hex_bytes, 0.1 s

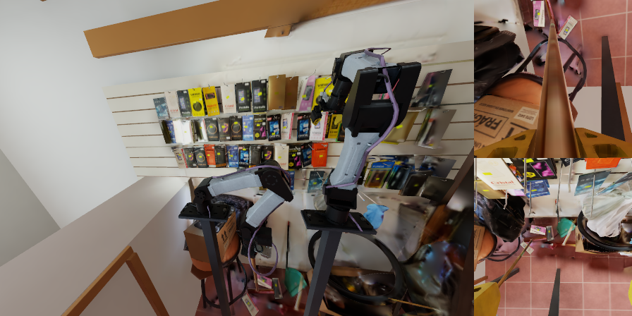R 408 101 635, 6 87 49, 99 1 -14, 82. L 24 684 454, 8 96 27, -28 28 -92, 22. Camera 672, -3 36 93, 100 7 0

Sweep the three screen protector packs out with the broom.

8008008008008008001DE8288737DC7F87FA7FFFFF
